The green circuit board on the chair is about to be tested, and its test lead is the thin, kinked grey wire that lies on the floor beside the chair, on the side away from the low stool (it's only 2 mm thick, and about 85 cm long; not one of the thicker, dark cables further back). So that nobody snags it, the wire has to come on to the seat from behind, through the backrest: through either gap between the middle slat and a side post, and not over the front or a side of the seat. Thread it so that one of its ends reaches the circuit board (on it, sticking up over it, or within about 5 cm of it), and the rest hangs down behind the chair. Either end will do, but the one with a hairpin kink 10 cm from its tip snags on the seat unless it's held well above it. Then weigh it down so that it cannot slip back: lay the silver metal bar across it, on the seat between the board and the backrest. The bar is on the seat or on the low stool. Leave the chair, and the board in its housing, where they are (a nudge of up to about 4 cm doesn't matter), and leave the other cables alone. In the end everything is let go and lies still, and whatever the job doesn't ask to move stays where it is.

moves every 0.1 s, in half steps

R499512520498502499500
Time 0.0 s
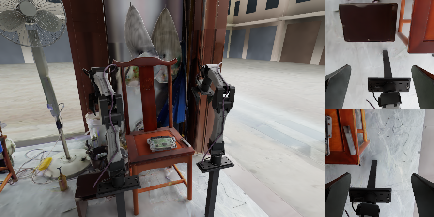C520 R571596540486589543595499531087 L416595487487589543595499531087

R498524537
R497542561496506500494
R497552574496506500494
R496554581497508501500
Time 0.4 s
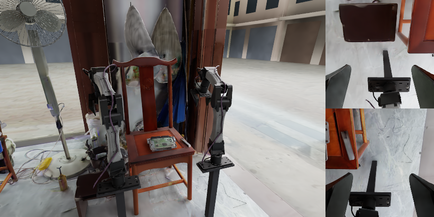C520 R570603548487591540595500531082 L416595487487589543595499531087

R497556579497510501500
R498556577499512502500
R499558575499512502500
R501564572497512501493
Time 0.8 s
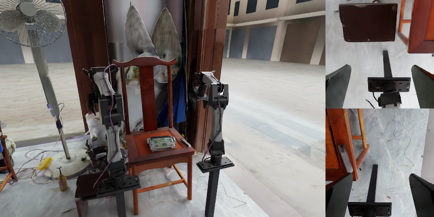C520 R569613558487592537596502529080 L416595487487589543595499531087

R503566571497512501493
R504570569497514501495
R508572566498514499495
R508574562498514499500
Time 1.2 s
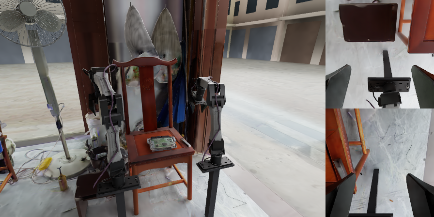C520 R568624568488593535597502525072 L416595487487589543595499531087

R508576562498514499500
R509580558497514501500
R510582556497514501500
R512586553496514500500
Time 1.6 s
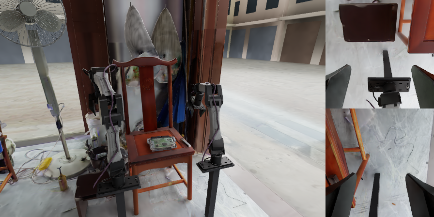C520 R568637576490594533598503522071 L416595487487589543595499531087

R510586547496514500493
R509588545496514498493
R511590541496514498495
R513592537496514498500
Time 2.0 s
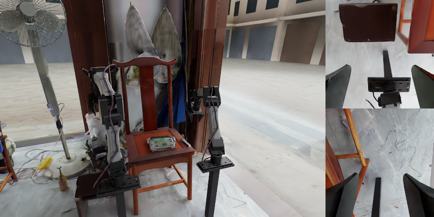C520 R568649581491595531598503518064 L416595487487589543595499531087

R515594534496514500500
R514596531496514500500
R514596527496514500493
R513598524496512500493
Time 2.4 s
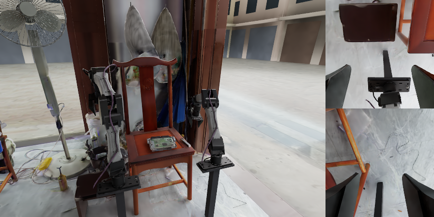C520 R569664585492596528599504514060 L416595487487589543595499531087

R514600520494512499495
R514600516495514497500
R516602512495514497500
R515600510495514497500
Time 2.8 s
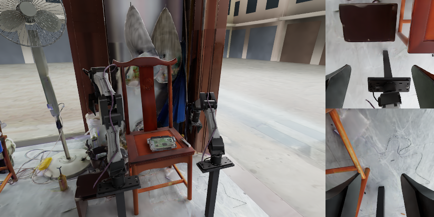C520 R570679588494596526599504511057 L416595487487589543595499531087

R515602505495514497493
R518604500494514499493
R518604495494514499495
R519604494494514499500
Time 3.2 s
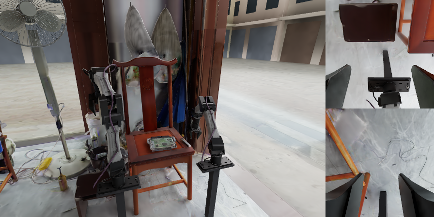C520 R571694588495597524600504507050 L416595487487589543595499531087

R516604490495514497500
R516604486495514497500
R516604481492512498493
R518602477492512498493
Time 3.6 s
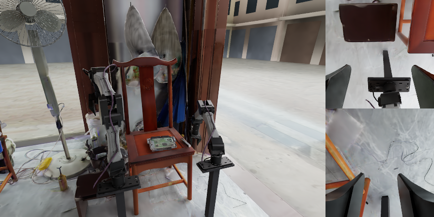C520 R571707586496598522600503504048 L416595487487589543595499531087

R519602476492514498500
R518600473495514497500
R518600469495514497500
R517602461493514496500
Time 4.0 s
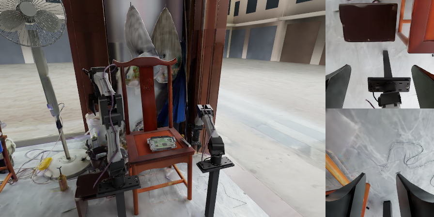C520 R573723582497598519600503500044 L416595487487589543595499531087

R518600460493514496493
R519598456492514498493
R518596453492514498495
R518596449492514498500
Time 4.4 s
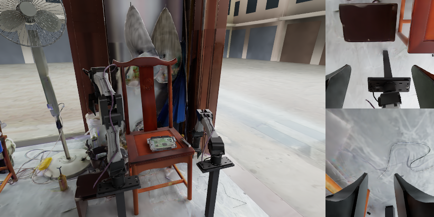C520 R574736577498599517600502496037 L416595487487589543595499531087

R518594444493512496500
R517588444491512496500
R515566456493510496500
R514556462495510497494
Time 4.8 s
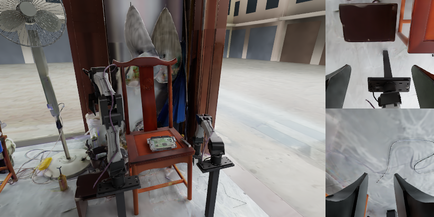C520 R575748570499599514600502493036 L416595487487589543595499531087

R513546469495510497494
R515546465495510497500
R514546458492510498500
R513540460492508498500
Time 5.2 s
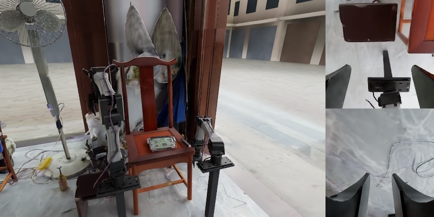C520 R575752568500599515600502492032 L416595487487589543595499531087

R514534462493508496500
R512532466493508496500
R511532463493508496500
R511532463490508497500
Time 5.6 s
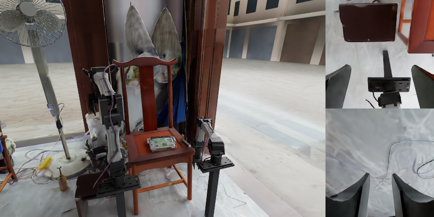C520 R576755566500599515600501491032 L416595487487589543595499531087

R512532461490508497500
R510526465490508497500
R511522472492506498500
R511516477495506497500
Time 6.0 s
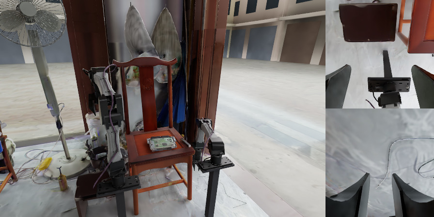C520 R576757564500599514599501490032 L416595487487589543595499531087

R511516478495506497500
R510516476492506498500
R511516474492506498500
R510514476492506498500
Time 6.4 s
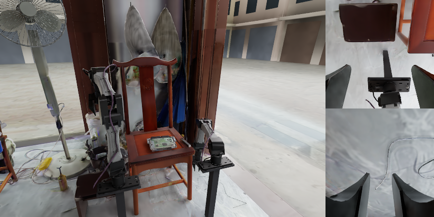C520 R577758563501599513599501489032 L416595487487589543595499531087

R505508485495504497500
R502502492
hold
hold
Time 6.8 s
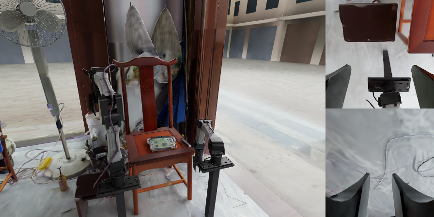C520 R577759562502599513599500487032 L416595487487589543595499531087

R497498496
R497498496
R497498496
hold
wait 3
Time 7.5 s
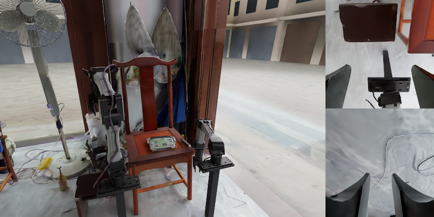C520 R577759562502599512599499487031 L416595487487589543595499531087

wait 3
R502504501
R503510499
R504512497
R503516495
R503520495
R504520497
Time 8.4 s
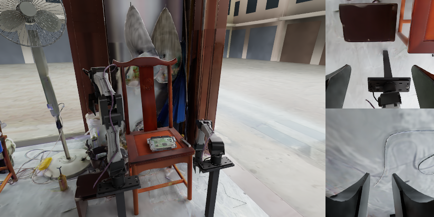C520 R578760560502599510599499487031 L416595487487589543595499531087

R504520500
R505520504
R505518509506498501500
R505520512508496502500
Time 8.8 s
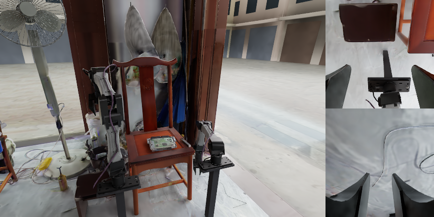C520 R578762557502600508599499487031 L416595487487589543595499531087

R506520514508496502500
R507518517508498502500
R506520516510498503500
R506520516510496503500
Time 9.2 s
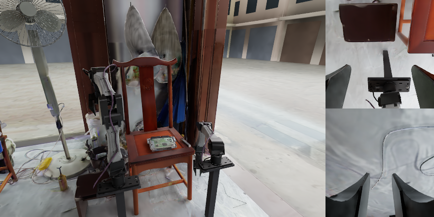C520 R578764557502600508599499486031 L416595487487589543595499531087

R504520515508496502500
R503522517508496502500
R503522517508496502500
R503518517508496502500
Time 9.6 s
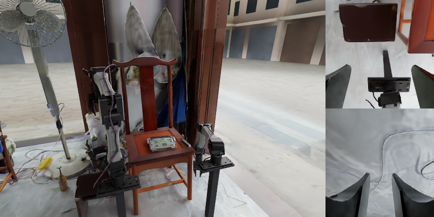C520 R578767557502600508599499487031 L416595487487589543595499531087

R504520515508496502500
R504522515508496502500
R503520517508496502500
R504520515508496502500
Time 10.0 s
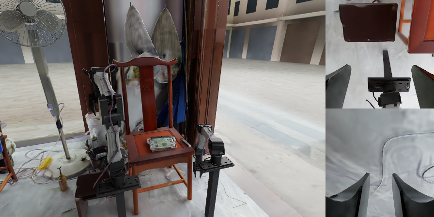C520 R578769556502600508599499487031 L416595487487589543595499531087

R503520517508496502500
R503520517508496502500
R503520517508496502500
R504520515508496502500
